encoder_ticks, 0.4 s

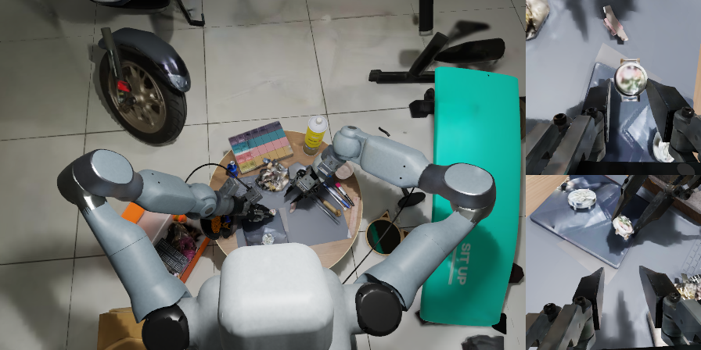R joints -146 -40 86 94 35 27 -57, 359 -98 92, -32 60 -73, 73 65 21, 31. L joints 130 65 -52 -115 -113 -9 14, 321 -28 59, -2 -71 -71, -82 -39 41, 29. Camera 27 14 1258, 34 -2 -94, -8 -100 0
392,1597,3032,3114,2450,2350,1396,31,3527,2783,1461,741,760,1941,2211,29

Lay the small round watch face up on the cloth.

403,1550,3037,3114,2386,2325,1363,31,3498,2872,1444,710,779,1972,2105,22
